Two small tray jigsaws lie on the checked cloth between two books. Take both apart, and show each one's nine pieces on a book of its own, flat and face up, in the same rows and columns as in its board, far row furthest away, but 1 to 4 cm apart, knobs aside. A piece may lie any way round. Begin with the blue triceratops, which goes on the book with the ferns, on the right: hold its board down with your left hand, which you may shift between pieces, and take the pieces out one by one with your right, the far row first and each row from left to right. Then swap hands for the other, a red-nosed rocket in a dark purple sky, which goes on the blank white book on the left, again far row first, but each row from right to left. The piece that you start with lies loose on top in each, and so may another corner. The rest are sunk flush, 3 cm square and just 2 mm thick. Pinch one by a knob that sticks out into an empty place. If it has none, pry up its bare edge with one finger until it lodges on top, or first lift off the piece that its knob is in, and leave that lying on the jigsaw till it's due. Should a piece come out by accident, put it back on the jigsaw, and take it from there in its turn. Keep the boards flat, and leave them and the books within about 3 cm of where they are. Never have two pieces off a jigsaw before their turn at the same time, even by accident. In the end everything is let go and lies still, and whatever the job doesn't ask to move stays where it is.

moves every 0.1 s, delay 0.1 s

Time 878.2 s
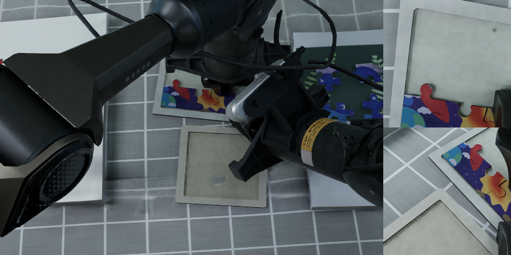C564 R510675339445563555571500571000 L507676350498599512600501505008

L501492501501500498500
L501485502503500497500
L502477503504500496500
L502478503504500496500
L502483502503500497500
L501489501
L501492501
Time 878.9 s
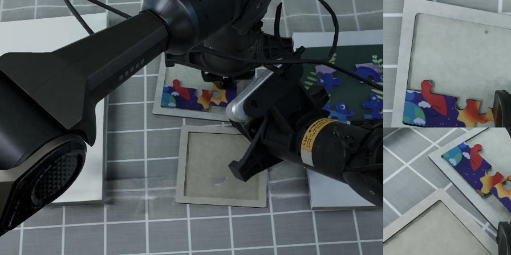C564 R510675339445563555571500571000 L507673350500599514600499505008

L501492501
L501492501
L501493501
L501495500
hold
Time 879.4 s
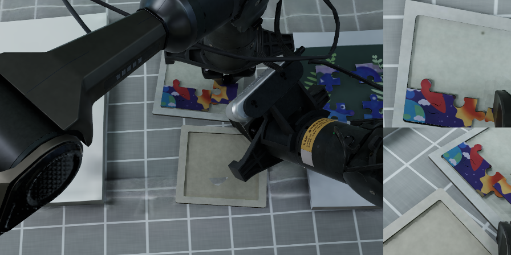C564 R510675339445563555571500571000 L507671351501599515600498505008

hold
hold
hold
L486493502500498500500
L473487504500496500500
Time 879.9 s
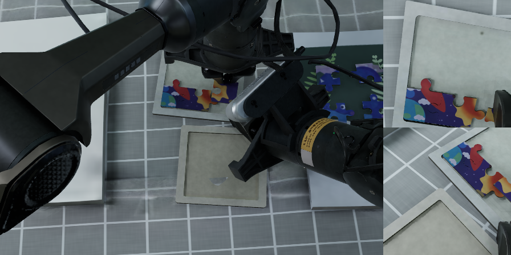C564 R510675339445563555571500571000 L507670350501599515600498505008

L476488504500496500500
L470491502500496500500
L465495496499496500500
L460496492499497500500
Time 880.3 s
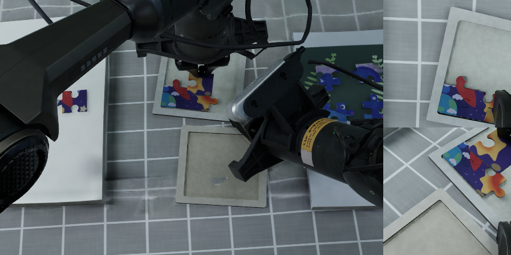C564 R510675339445563555571500571000 L497666350500599515599498511008

L471497495
L470498494500498500500
L467500491500498500500
L461500488500497500500
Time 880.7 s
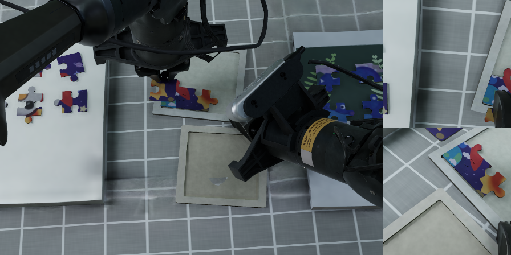C564 R510675339445563555571500571000 L486665347500599514599498514008

L471500493
L471501492500498500500
L468502489500498500500
L464503486500497500500
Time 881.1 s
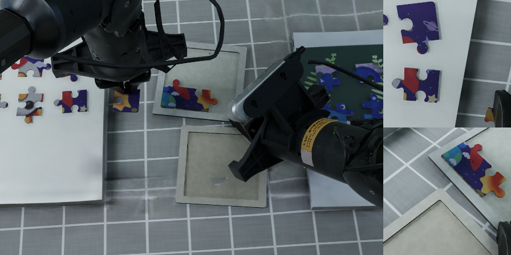C564 R510675339445563555571500571000 L476665344499599515599498517008

L472503490
L478505490500498500500
L482506490500498500500
L484507489
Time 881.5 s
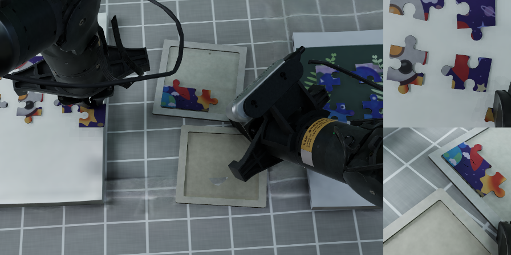C564 R510675339445563555571500571000 L466666340499599514598498520008

L486506490500498499500
L488505493
L490504494500498500500
L494503497
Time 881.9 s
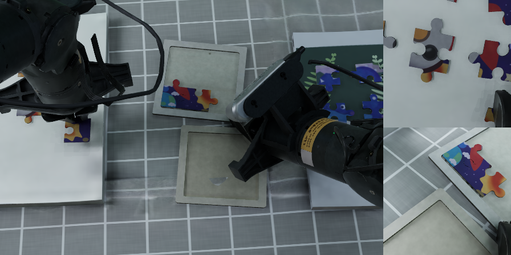C564 R510675339445563555571500571000 L462668336499599514597498522008

L496505498
L497507499498500501500
L497509499
L497510498497500502500
